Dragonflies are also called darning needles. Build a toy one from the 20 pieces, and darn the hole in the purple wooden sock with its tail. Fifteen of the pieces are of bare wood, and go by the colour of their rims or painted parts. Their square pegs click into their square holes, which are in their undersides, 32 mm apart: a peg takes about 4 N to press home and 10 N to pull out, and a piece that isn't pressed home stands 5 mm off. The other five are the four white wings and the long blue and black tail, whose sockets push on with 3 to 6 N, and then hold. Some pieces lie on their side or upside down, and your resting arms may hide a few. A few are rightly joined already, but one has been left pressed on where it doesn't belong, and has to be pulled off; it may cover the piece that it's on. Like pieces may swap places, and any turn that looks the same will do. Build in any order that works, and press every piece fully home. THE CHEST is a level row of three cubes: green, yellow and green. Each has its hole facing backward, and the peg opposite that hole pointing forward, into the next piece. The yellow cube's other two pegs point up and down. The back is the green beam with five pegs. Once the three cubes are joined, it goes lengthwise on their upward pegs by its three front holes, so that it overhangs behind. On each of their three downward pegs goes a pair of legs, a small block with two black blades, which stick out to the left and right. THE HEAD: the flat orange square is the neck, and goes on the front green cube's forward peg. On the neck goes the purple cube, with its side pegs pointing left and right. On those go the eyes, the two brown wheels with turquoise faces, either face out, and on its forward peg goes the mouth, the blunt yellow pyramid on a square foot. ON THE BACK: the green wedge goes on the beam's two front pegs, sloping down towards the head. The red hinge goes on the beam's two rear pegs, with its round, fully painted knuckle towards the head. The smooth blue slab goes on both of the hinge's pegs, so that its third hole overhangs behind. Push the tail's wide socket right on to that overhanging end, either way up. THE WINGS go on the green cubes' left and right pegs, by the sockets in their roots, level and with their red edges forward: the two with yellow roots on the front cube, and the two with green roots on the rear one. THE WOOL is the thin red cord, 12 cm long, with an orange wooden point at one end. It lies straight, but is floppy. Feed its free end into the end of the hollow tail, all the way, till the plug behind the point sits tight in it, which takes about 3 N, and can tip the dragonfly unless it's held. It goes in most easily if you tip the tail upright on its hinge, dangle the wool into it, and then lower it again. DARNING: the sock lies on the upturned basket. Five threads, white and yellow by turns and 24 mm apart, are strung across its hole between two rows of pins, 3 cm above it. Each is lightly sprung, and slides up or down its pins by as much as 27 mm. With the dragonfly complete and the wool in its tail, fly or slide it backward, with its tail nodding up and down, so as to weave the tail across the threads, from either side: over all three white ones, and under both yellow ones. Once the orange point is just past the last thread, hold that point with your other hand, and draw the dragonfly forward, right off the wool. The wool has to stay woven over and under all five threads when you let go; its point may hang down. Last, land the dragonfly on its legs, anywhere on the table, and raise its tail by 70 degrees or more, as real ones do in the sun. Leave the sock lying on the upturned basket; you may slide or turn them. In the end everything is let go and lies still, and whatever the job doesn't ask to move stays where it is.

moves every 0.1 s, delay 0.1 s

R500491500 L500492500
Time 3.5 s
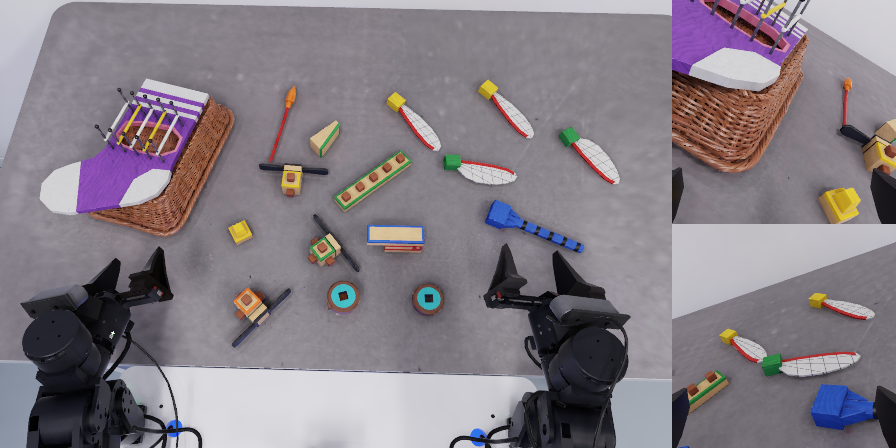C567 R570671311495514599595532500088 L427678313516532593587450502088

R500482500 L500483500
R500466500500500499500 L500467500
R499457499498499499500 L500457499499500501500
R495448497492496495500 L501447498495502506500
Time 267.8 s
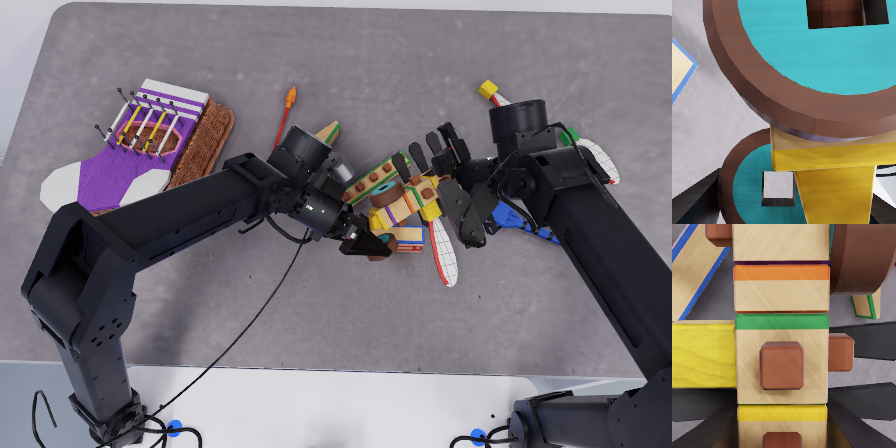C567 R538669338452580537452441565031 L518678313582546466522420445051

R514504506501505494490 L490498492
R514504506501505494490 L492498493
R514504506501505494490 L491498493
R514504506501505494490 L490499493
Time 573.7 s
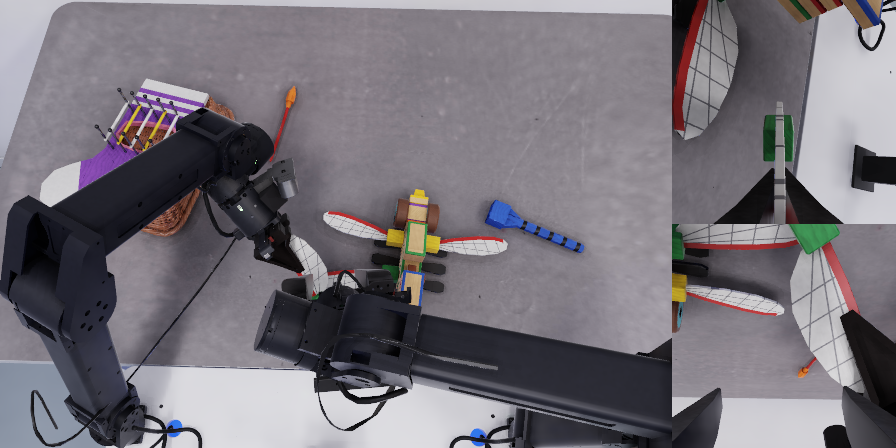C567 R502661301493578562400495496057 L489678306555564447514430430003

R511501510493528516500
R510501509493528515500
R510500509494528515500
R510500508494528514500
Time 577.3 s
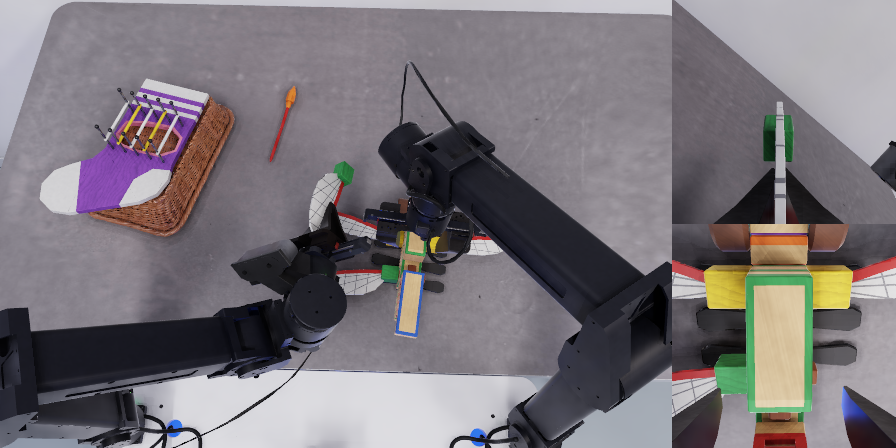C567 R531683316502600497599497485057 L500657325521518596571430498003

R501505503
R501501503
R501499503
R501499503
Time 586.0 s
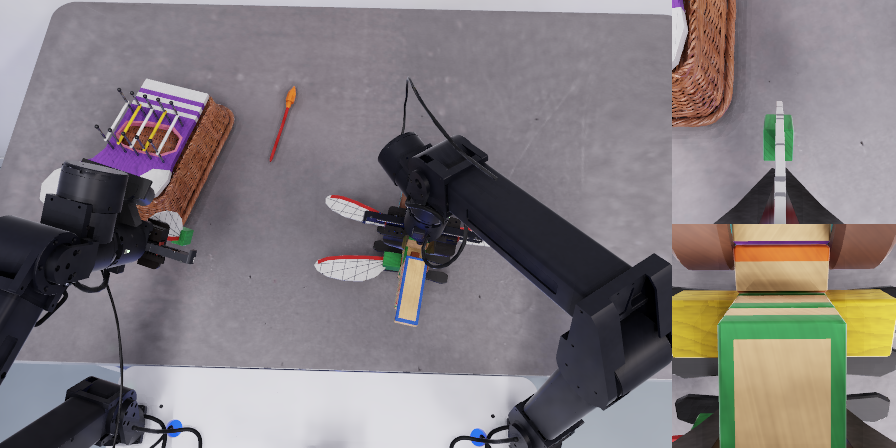C567 R530687320500600498597500476031 L441665315515590542595498470003

R488493517488524509490 L507499500502499497498
R487492518487527511490 L513499500504497494498
R486492518486529511490 L524497502508493489498
R485492517485529512490 L531496504511490486498
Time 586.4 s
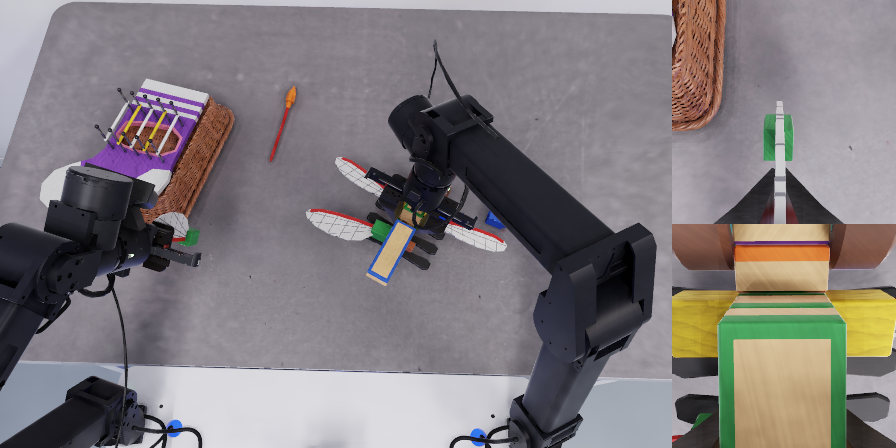C567 R526683330485598488583506445031 L446665314521587546595493471003

R485491517485529512490 L539494506514486483498
R484491518485529512490 L542492507516483481498
R483490518485529512490 L544490508517482479498
R483490519485529513490 L543489509517481477498
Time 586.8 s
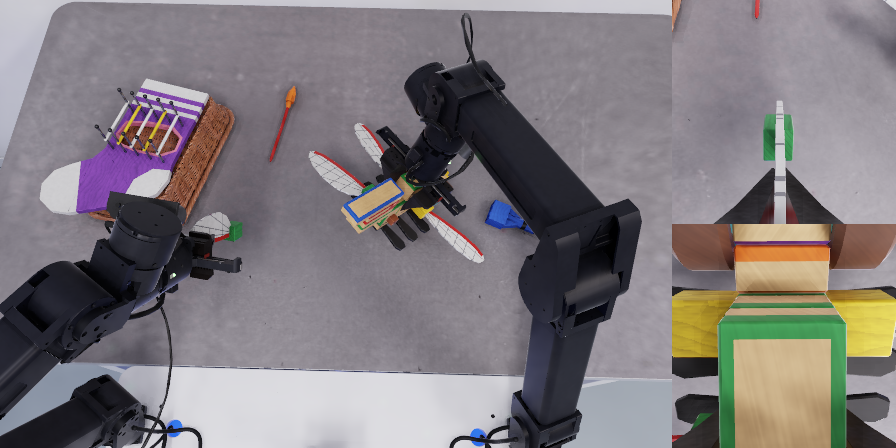C567 R522679340464592484553506416031 L465663315531569565595473483003

R483490519484530513490 L543489509517481477498
R482490520484530514490 L543488508517481477498
R481489520485530514490 L542488508518481477499
R481488522486529514490 L542487507518481476499
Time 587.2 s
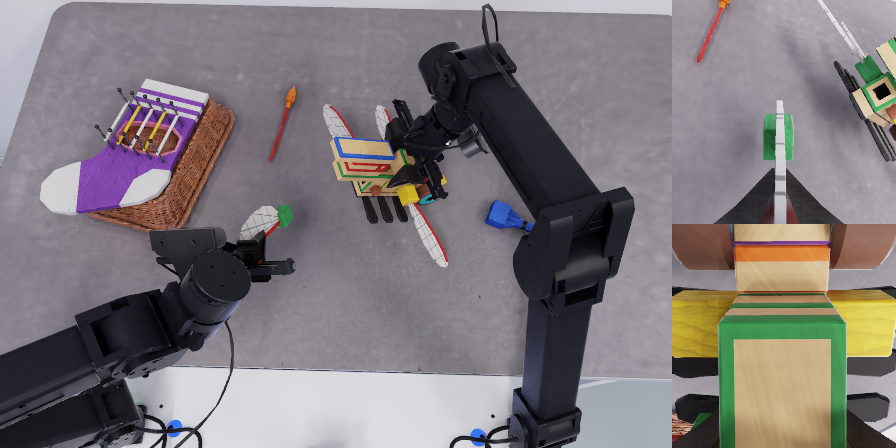C567 R518676349446584488518497402031 L483661316532546583587452493003

R482489521487526514490 L542487507518482476499
R484490519488523513490 L542487507518482476499
R486492514490518511490 L534491518514485480499
R487494510491514510490 L526494528511489484499
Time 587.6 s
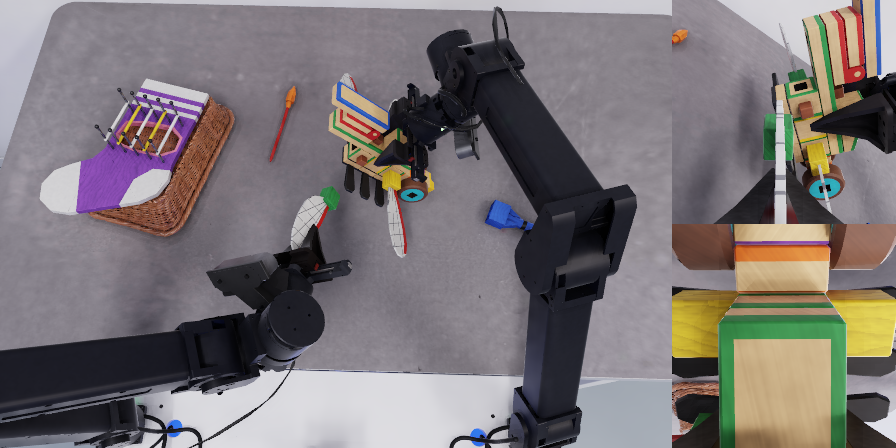C567 R516673356437577495493488401031 L498660318526524594575434496003

R489495506493509508490 L514497531507493491499
R491495504495506507490 L506500528504496497499
R493496501497503506490 L503501519
R493497500498501506490 L503504512
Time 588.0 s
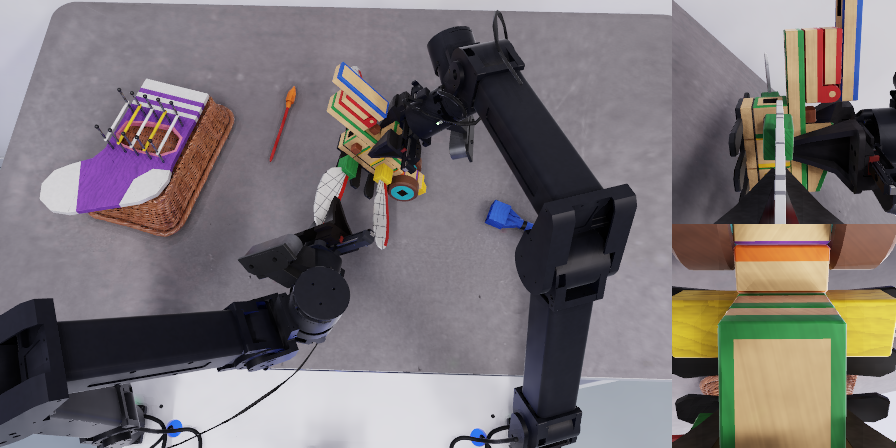C567 R515673358434575498483483403031 L501659329521517596569428497003

R494497498498500505490 L502503506
R494495498499499505490 L500503503
R494495498499499505490 L500502501
R494495498499499505490 L500502500
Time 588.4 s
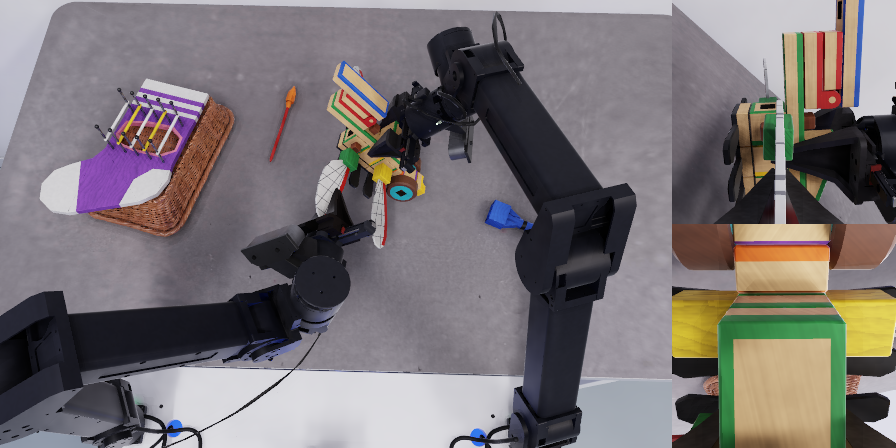C567 R515673358434575498483483403031 L502659330521516596569428497003

R494495498499499505490 L500503500
R494495498499499505490 L500503500
R494495498499499505490 L500503500
R495497498499499504490 L500503500
R497499499 L500503500
hold
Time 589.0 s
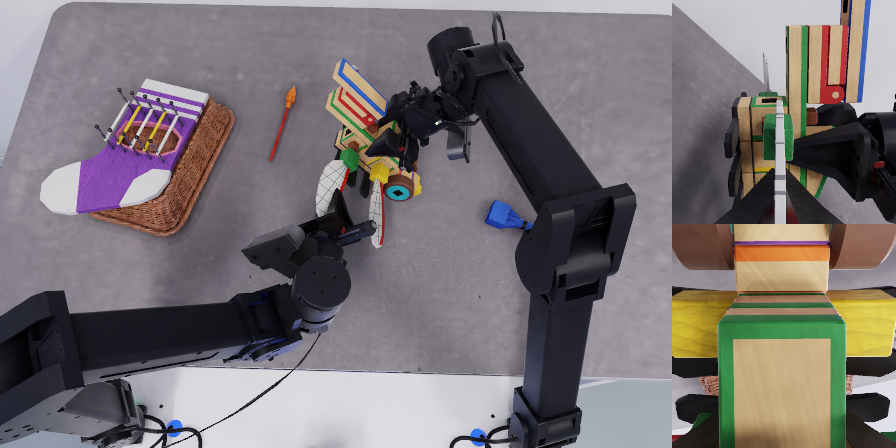C567 R514672358431573498484482403031 L502660330521517596570428497003

hold
hold
hold
hold
hold
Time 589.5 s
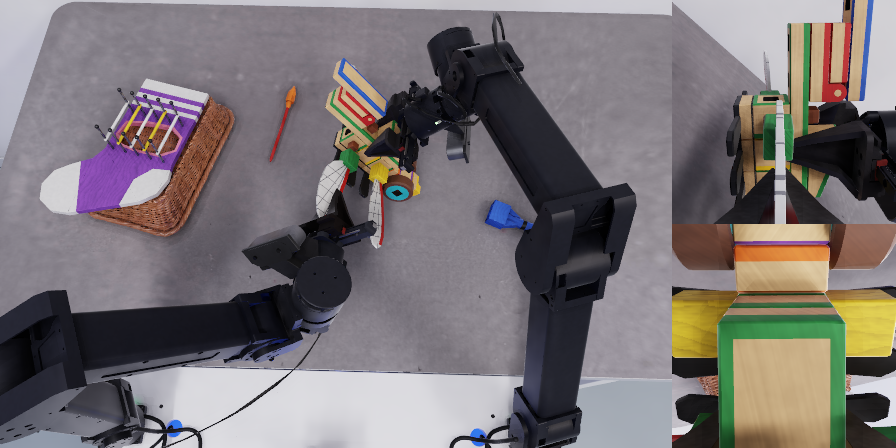C567 R513672358431572497484481403031 L502660330521517596570429497003

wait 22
L500501502499500499498
L501502504498500499498
L502503506497500498498
L503504507496500498498
L503505507496500498498
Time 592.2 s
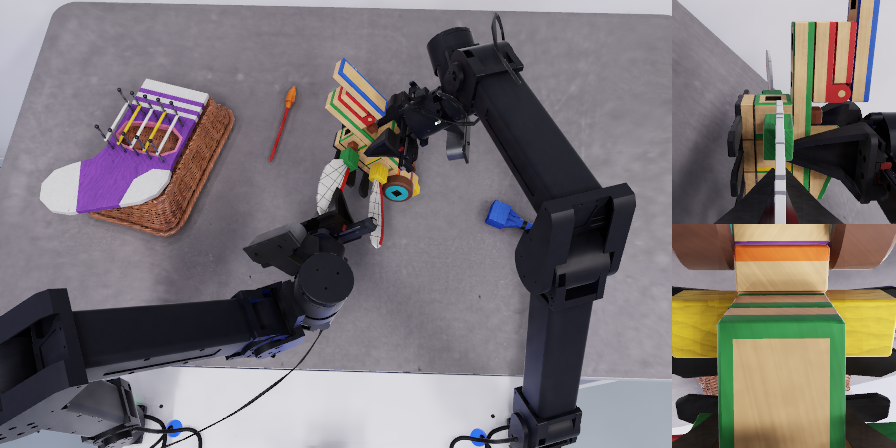C567 R513672358431572497485481403031 L502661333520519596569428500003

L502504504497500498498
L501502501
hold
hold
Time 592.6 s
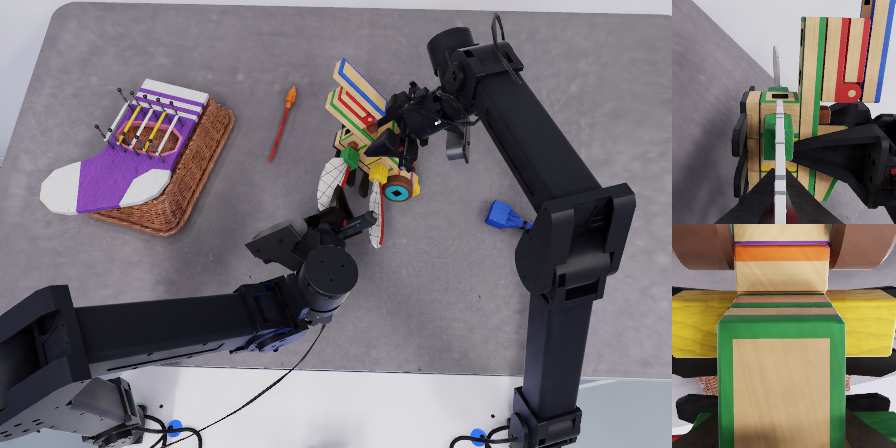C567 R513672358431572497485481403031 L502662333520521596568427502003

hold
L503499501
L504500501
L503501501
hold
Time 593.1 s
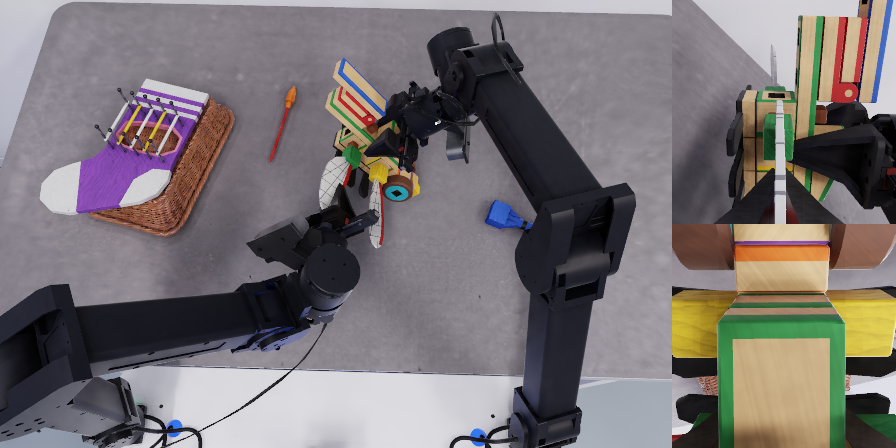C567 R513672358431572497485481403031 L503661333520521596568427502003

L501500502
L501501503
L501501504
L501501504
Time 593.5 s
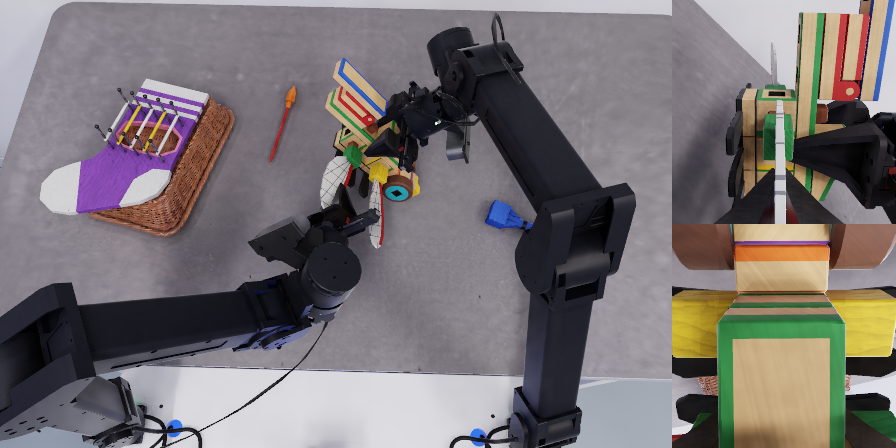C567 R513672358431572497485481403031 L503662334520521596568427502003

L500500504
L500500504501500500498
L501500502
hold
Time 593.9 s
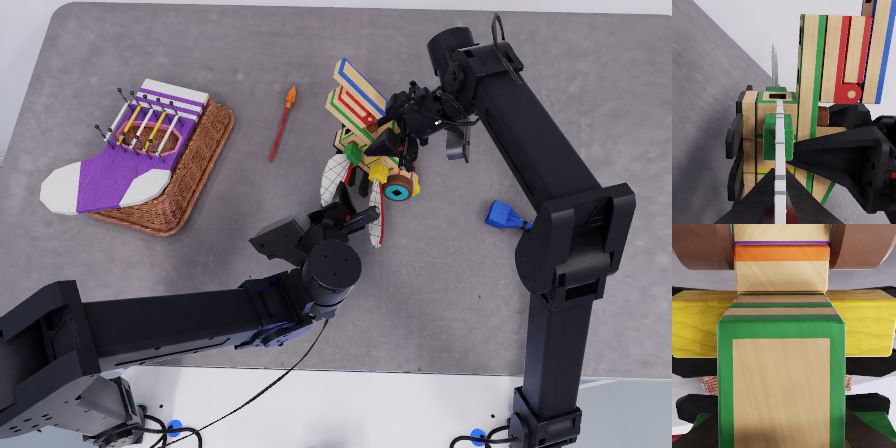C567 R513672358431572498484482403031 L503662335520521596568427502003

hold
hold
R498499497499499501490 L501501504
R497498495 L500501506501499501498
R497498493498499501490 L499501507
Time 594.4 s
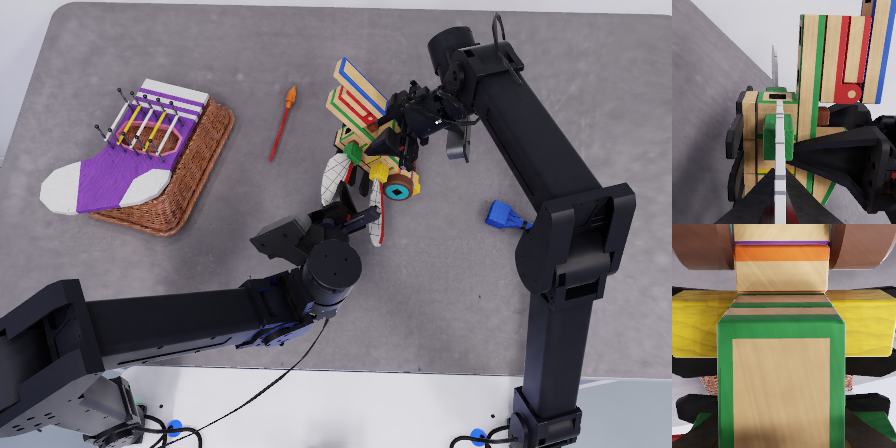C567 R514672359431572498484482403031 L504662336519520596568427502003

R495497489496498502490 L498501506
R493495486495497503490 L498500505
R493495487496497503490 L499499503
R493495487496497503490 L498499503500499500498
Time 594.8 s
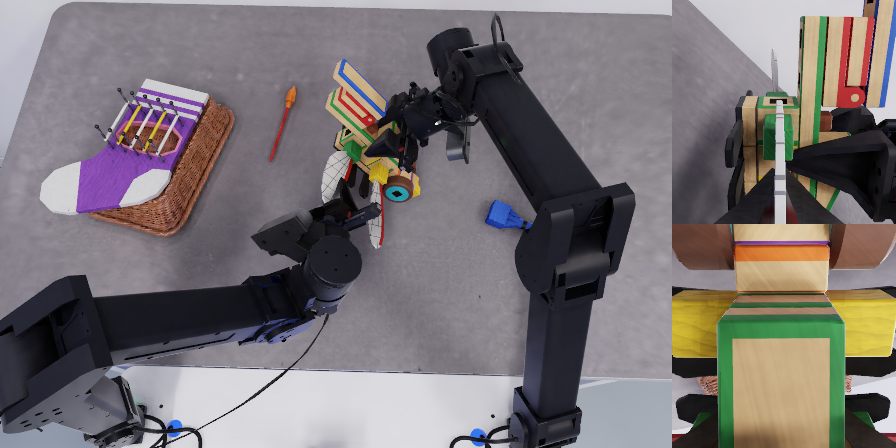C567 R513672357431572497484480403031 L504663337519520596569427502003

R492494486495497504490 L497500504
R493494486495497504490 L498500504
R492493484495496504490 L497500504
R491492481494496505490 L496500505500498500498
R491492481493496505490 L496500505
R489491478492496505490 L495500506
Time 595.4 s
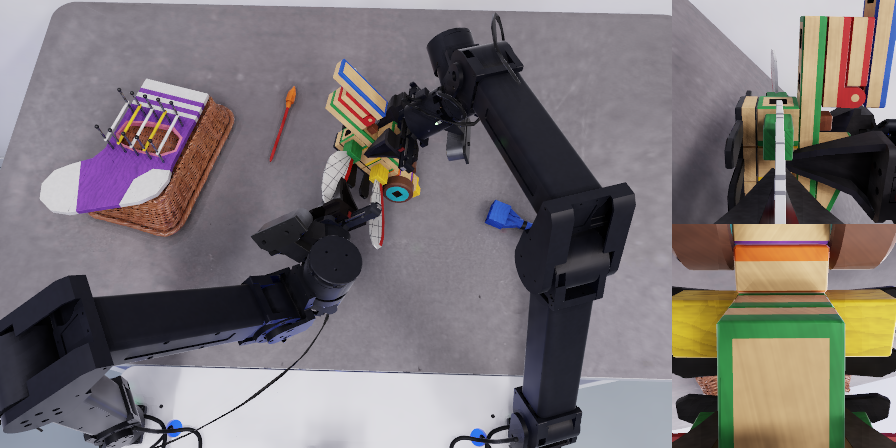C567 R514672358431572497484481403031 L504662337519520596569427501003

R488490475491495506490 L494500506
R488491476491495506490 L494501506
R487490473490494506490 L494501507500497500498
R485489470489494507490 L493501508500497500498
R485490470489494507490 L493501508500497500498
R484489468488494508490 L492502508500496501498
R483488465487493508490 L491502509500496501498
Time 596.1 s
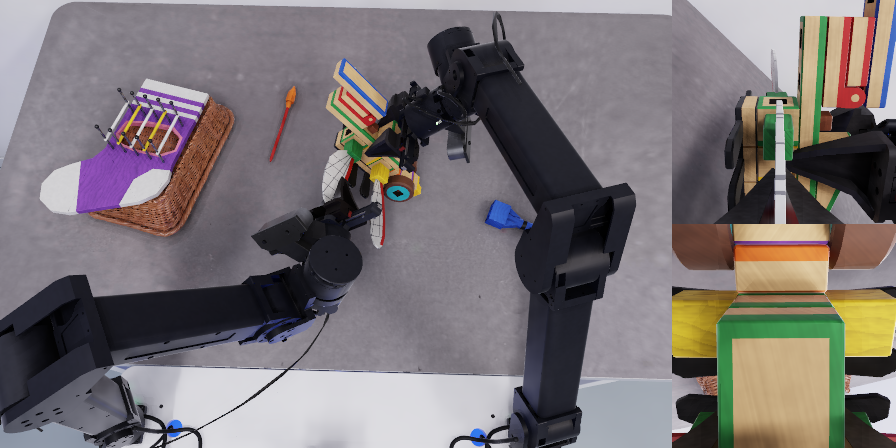C567 R514672358431573497484481403031 L504662337519520596569427501003

R483487465487493508490 L491501509500496500498
R500500500500500500490 L500500500500500500498
hold
R499499498
R498500497
R498500496
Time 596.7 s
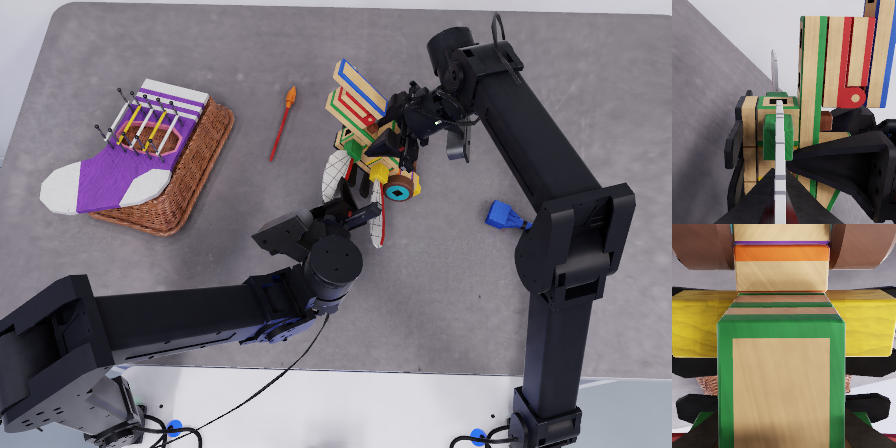C567 R513672358431573497485482403031 L504662337519520596568427501006

R498500496 L500500501500500500523
R498500496 L500500501500500500523
R498500497 L499500500500500500516
hold
hold
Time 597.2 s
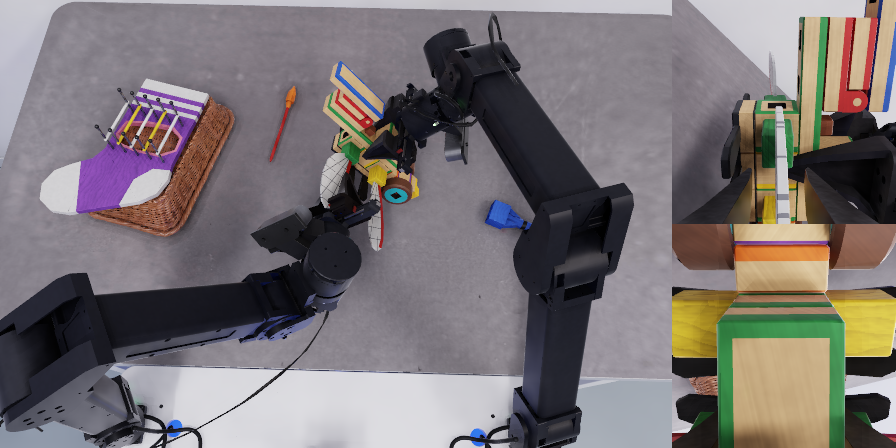C567 R513672356431573495486480403031 L503663338519520596568427502024

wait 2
L499498490
L497496481
L495494471
L493494467
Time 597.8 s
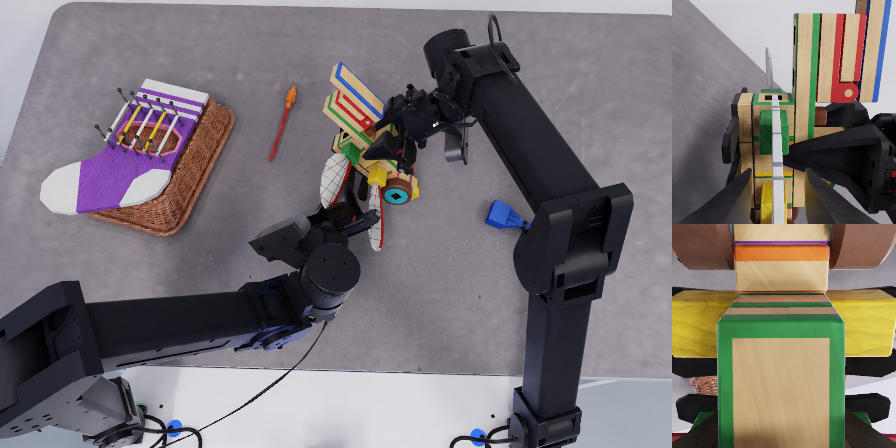C567 R513672356431573495486480403031 L503661330520520596568427501024

L493494465
L492494465
L492495469
L492496474
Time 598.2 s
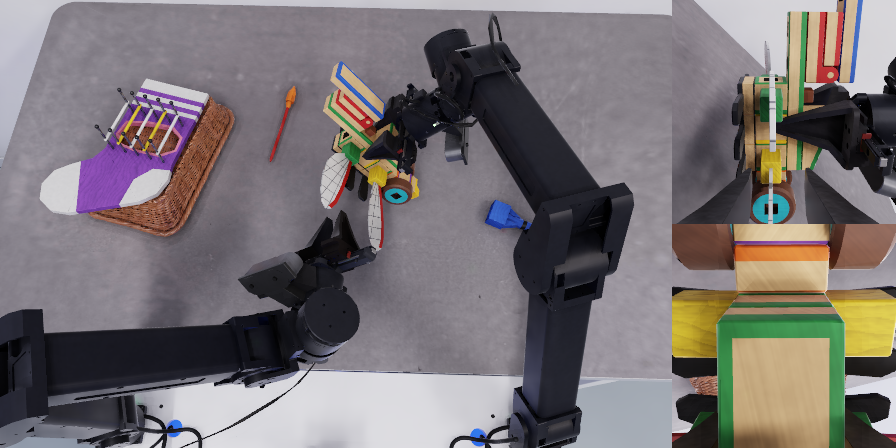C567 R513672357431572495486480403031 L501658317520520596568427500024

R503502498500502497490 L494499486
R506504495499503494490 L496500495
R511510492498506487490 L497500500
R514515489497509482490 L497500500
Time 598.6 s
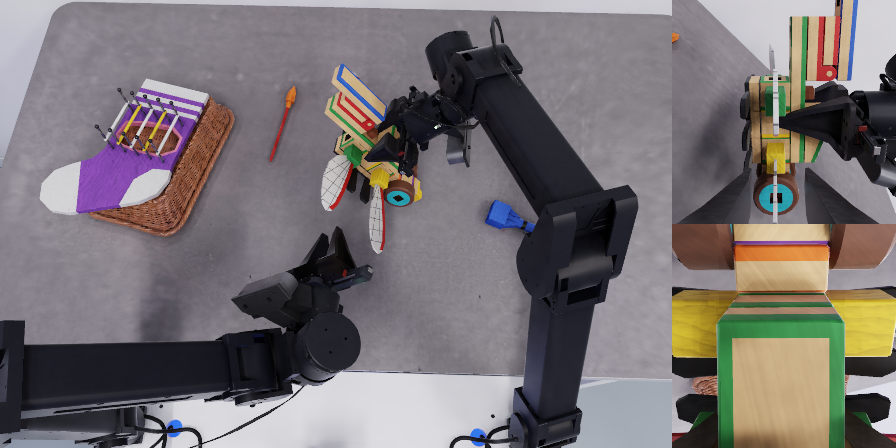C567 R515674354437578497480480404031 L500658314520520596569427501024

R519519485497511478490 L498499500
R522521484497513476490 L498499500
R524522484497514474490 L498499500
R524522484497514473490 L498499500
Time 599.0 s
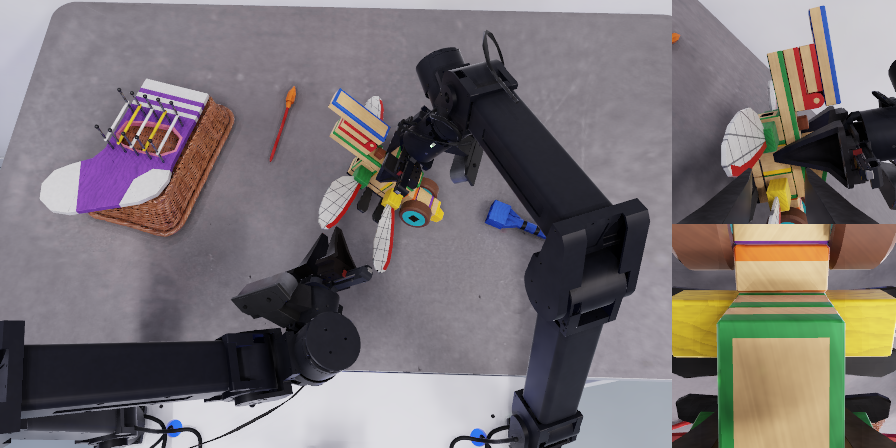C567 R520680348457590499464482409031 L500658314520520596569427501024

R525522484497514473490 L498499500
R527521483496514473490 L498499500
R526520484497513475490
R524520486497512477490
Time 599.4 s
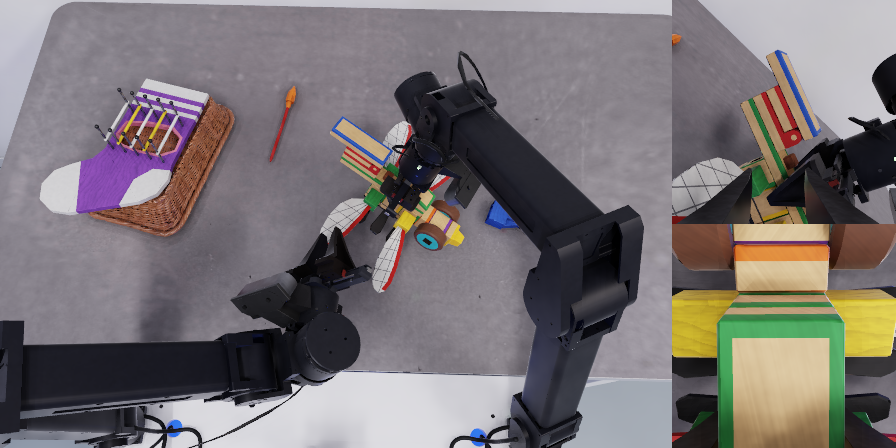C567 R527687341484599499446490416031 L500658314519520596569427501024

R519521491499508482490
R516523494499506486490
R512520498500503490490
R509515500501501493490
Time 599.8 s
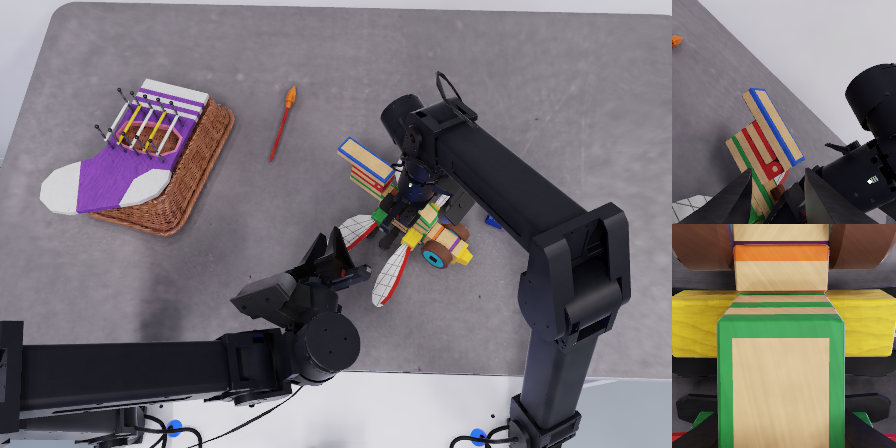C567 R530694338496600497439495421031 L499658314519520596569427502024

R508508501501500494490
R508505501500500494490
R508503501500500494490
R508503500500500494490
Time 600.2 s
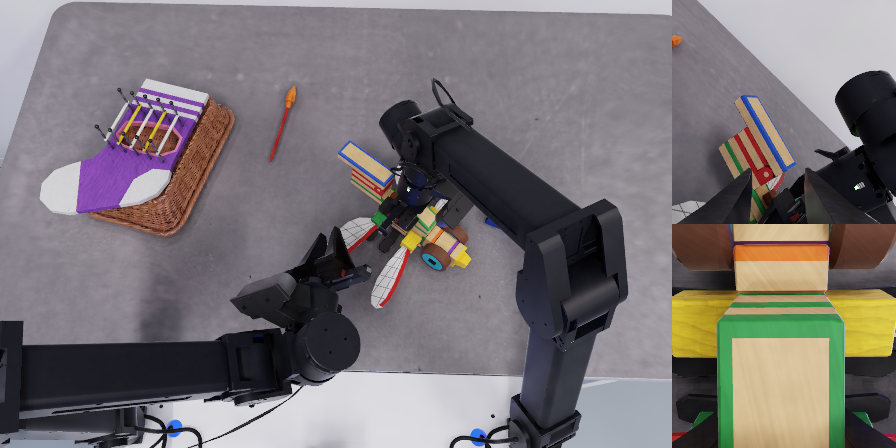C567 R530696338496600497439495421031 L499658314519520596569427502024

R509503500500500494490
R509503500500500494490
R509503500500500494490
R509503500500500494490
R509503500500500494490
R507501499500500496490
R504500499
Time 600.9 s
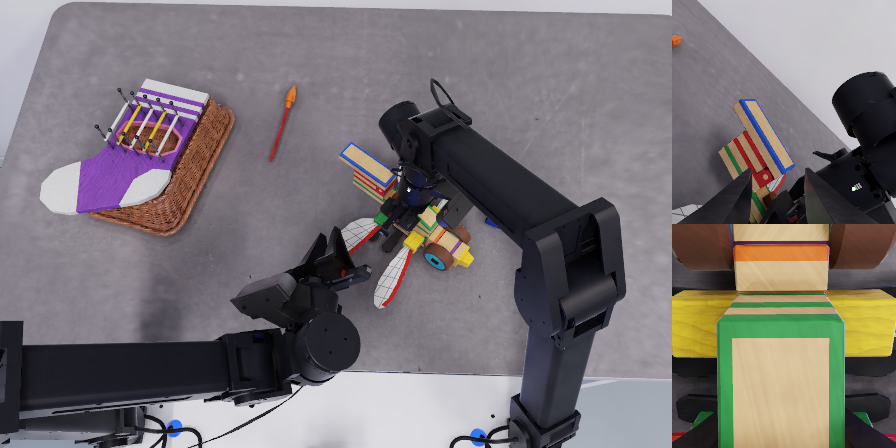C567 R531696338500600497438498421031 L499658314519520596569427502024

hold
hold
hold
hold
hold
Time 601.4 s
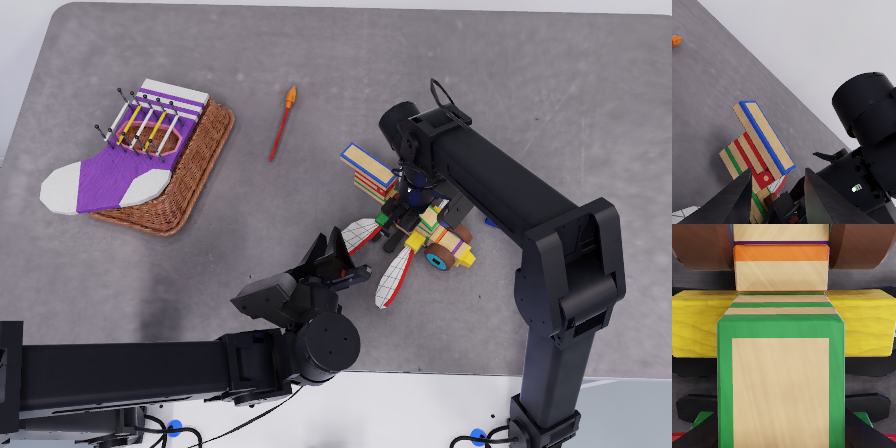C567 R532696338500600497438498421031 L499658314519520596569427502024

R500502500
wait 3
R500507501
R500509500
R500508501
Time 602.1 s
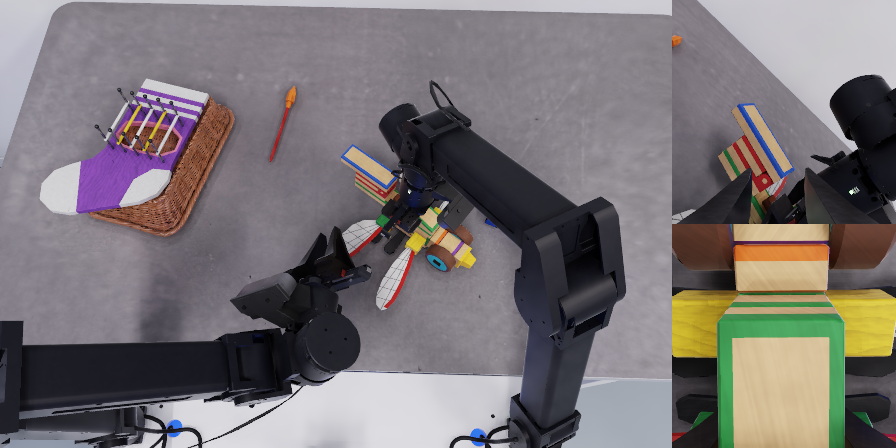C567 R532697338500600498438498421031 L499658314519520596569427502024

R499507501
R500507500
R500507500
R500507500
R500506500
R500500500
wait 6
